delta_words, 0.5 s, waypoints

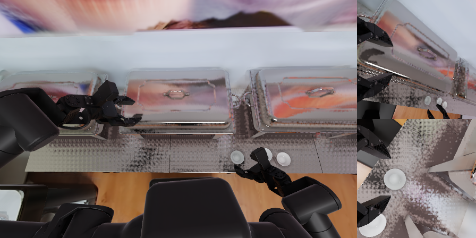R 298 829 71, -24 89 40, 87 1 50, 91. L -184 583 240, 54 79 30, 41 6 -91, 71. Camera 903, -3 94 33, 100 3 0

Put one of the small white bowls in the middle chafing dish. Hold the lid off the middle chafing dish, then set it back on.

R right 1 away 1 tipaway 0 close 1 L right 128 up 22 away 104 tipnear 6 cw 24 tipleft 9 close 22
